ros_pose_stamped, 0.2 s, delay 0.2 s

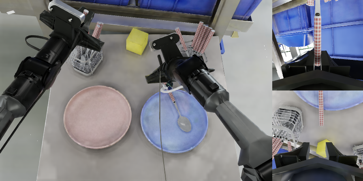R 428 -109 140, 55 8 -83, -35 93 -13, 32. L 495 122 287, 92 -35 -20, 39 89 24, 11. Camera -2 8 860, 44 -3 -90, 1 -100 3
right_pose: {position: {x: 0.4281, y: -0.1087, z: 0.1399}, orientation: {x: -0.190, y: 0.939, z: -0.013, w: 0.288}}
right_gripper: {position: 0.0318}
left_pose: {position: {x: 0.4949, y: 0.1221, z: 0.2866}, orientation: {x: 0.232, y: 0.738, z: -0.039, w: 0.632}}
left_gripper: {position: 0.0108}

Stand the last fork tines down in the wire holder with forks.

right_pose: {position: {x: 0.4170, y: -0.1077, z: 0.1066}, orientation: {x: -0.214, y: 0.947, z: -0.048, w: 0.236}}
right_gripper: {position: 0.0324}
left_pose: {position: {x: 0.5049, y: 0.1422, z: 0.3238}, orientation: {x: 0.194, y: 0.676, z: -0.076, w: 0.707}}
left_gripper: {position: 0.0000}
